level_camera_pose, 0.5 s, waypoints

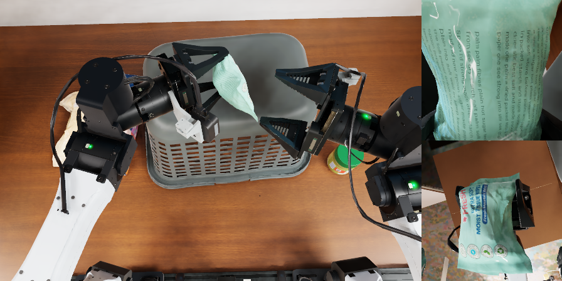R 92 472 246, -93 1 37, -11 95 -30, 97. L 13 477 303, 90 1 43, 8 98 -20, 68. Camera 895, -1 93 36, 100 1 0
R523618311407501537489595470097 L503619326590501543508598480068

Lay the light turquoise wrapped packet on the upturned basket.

R523616310407500536489595472097 L504618325591501542508598481062
